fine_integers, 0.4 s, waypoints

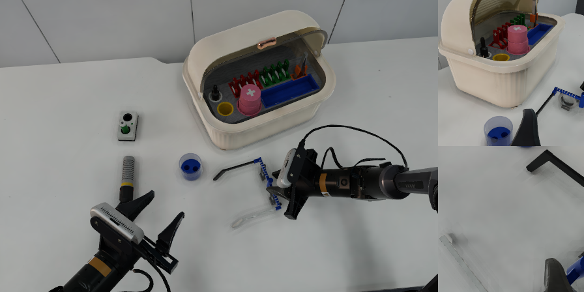R 298 -120 73, 33 63 -71, 88 -48 -2, 33. L 212 120 244, 72 -64 -25, -66 -75 0, 60. Camera 9 43 896, 43 -5 -90, -11 -99 0
29799,-11991,7312,-22265,-13016,-9049,3300,21164,12048,24445,20430,-7774,15887,6043

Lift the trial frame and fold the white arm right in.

30833,-11193,6741,-22342,-13141,-9297,3204,21161,12036,24444,20432,-7770,15888,6014
